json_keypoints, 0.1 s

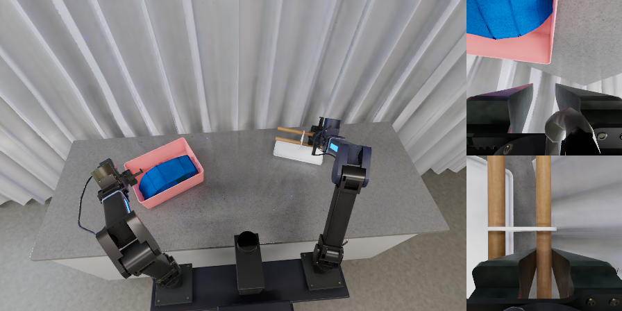R 564 -360 164, 74 8 -66, 66 -24 71, 15. L 349 443 244, 65 21 -73, -44 89 -13, 26. Camera -148 50 1085, 56 -4 -83, -9 -100 -2
{"right": {"points": [474.2, -369.6, 243.7, 551.9, -355.7, 151.6, 575.2, -364.2, 176.6]}, "left": {"points": [271.1, 416.8, 331.5, 339.0, 463.0, 240.9, 359.4, 422.2, 247.1]}}

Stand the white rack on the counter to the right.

{"right": {"points": [462.7, -395.3, 243.6, 546.5, -386.2, 157.6, 559.4, -391.5, 171.9]}, "left": {"points": [271.1, 416.8, 331.4, 338.9, 463.0, 240.9, 359.3, 422.1, 247.0]}}
